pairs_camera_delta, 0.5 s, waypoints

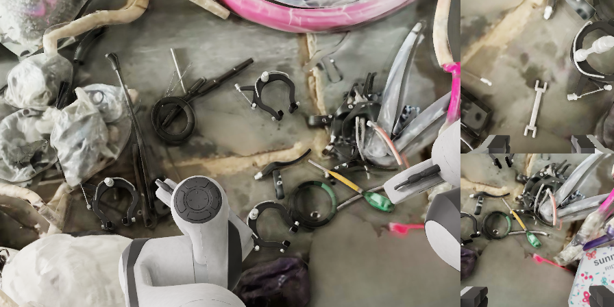R 332 35 888, 2 27 96, 91 -39 9, 78. L -48 135 1056, -1 25 97, 79 59 -14, 47. Camera 1176, 0 -25 -97

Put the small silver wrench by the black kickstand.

L: position x=-10 y=+12 z=+48 rotation rx=-0.5 ry=+3.2 rz=+9.4 grip=+2
